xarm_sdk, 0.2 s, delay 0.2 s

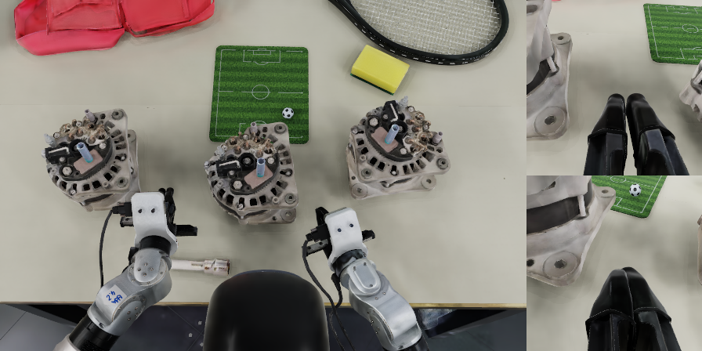R 295 -88 66, 85 35 -39, 38 -92 0, 0. L 319 178 94, 93 1 -38, 2 -100 3, 0. Camera 5 2 921, 39 1 -92, 1 -100 -1
right.set_servo_cartesian([295.1, -87.8, 65.5, 179.3, -67.3, 23.0])
right.set_gripper_position(0)
left.set_servo_cartesian([318.8, 177.5, 94.2, 175.9, -67.8, 5.2])
left.set_gripper_position(0)

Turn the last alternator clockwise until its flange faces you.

right.set_servo_cartesian([295.4, -87.0, 66.1, 179.1, -67.5, 23.3])
left.set_servo_cartesian([316.4, 195.8, 61.3, 181.1, -66.8, 17.3])
